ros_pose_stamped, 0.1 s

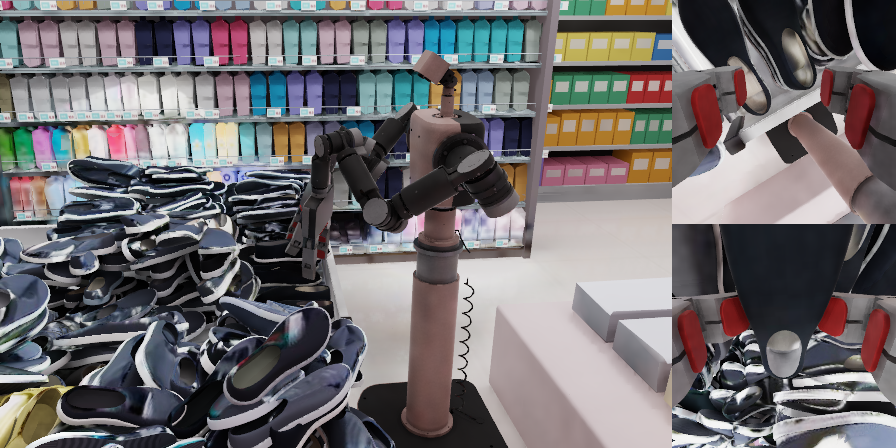R 493 -48 260, 41 5 -91, 0 100 6, 41. L 417 112 271, 4 -27 -96, -47 -85 23, 85. Camera 525 1774 1015, -10 -93 -34, -99 10 0
right_pose: {position: {x: 0.4926, y: -0.0481, z: 0.2602}, orientation: {x: 0.007, y: 0.977, z: 0.029, w: 0.211}}
right_gripper: {position: 0.0414}
left_pose: {position: {x: 0.4171, y: 0.1121, z: 0.2709}, orientation: {x: 0.962, y: -0.236, z: 0.051, w: 0.130}}
left_gripper: {position: 0.0848}

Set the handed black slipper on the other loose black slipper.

right_pose: {position: {x: 0.4936, y: -0.0453, z: 0.2612}, orientation: {x: 0.006, y: 0.976, z: 0.031, w: 0.214}}
right_gripper: {position: 0.0021}
left_pose: {position: {x: 0.4172, y: 0.1131, z: 0.2689}, orientation: {x: 0.960, y: -0.239, z: 0.051, w: 0.134}}
left_gripper: {position: 0.0863}
